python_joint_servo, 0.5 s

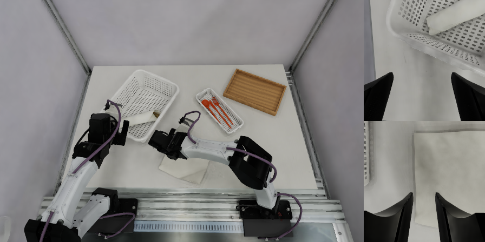R joints 64 115 84 -41 34 84, 247 63 73, 61 -1 -79, -33 -91 -24, 32. L joints -8 53 40 -29 -15 11, 273 318 167, 75 14 -64, -7 -95 -30, 85. Camera -129 -3 983, 48 3 -87, 2 -100 -3
right.servo_j([1.117, 2.008, 1.458, -0.721, 0.587, 1.458])
right.gripper.move(0.032)
left.servo_j([-0.147, 0.925, 0.705, -0.505, -0.264, 0.196])
left.gripper.move(0.085)

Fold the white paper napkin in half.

right.servo_j([1.127, 2.016, 1.487, -0.732, 0.606, 1.478])
right.gripper.move(0.031)
